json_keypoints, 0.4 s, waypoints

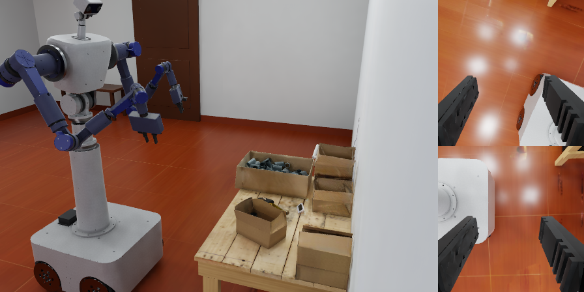R 447 -73 283, -1 35 -94, 100 1 -1, 41. L 289 532 268, 25 10 -96, 36 -93 -1, 44. Base. Head 0 40. Camera 1411 -1563 893, -36 87 -34, 92 38 0
{"right": {"points": [447.9, -115.1, 395.8, 416.2, -73.7, 283.5, 476.9, -73.3, 283.0]}, "left": {"points": [259.0, 519.5, 383.8, 300.3, 502.0, 268.0, 277.2, 561.9, 268.4]}, "base": [0.0, 0.0, 0.000], "head": [-0.001, 0.692]}

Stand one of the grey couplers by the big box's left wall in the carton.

{"right": {"points": [447.7, -115.1, 395.5, 416.4, -73.7, 283.3, 476.3, -73.3, 282.7]}, "left": {"points": [259.2, 519.5, 383.8, 300.3, 502.2, 268.0, 277.3, 561.7, 268.5]}, "base": [19.7, -3.1, -0.006]}
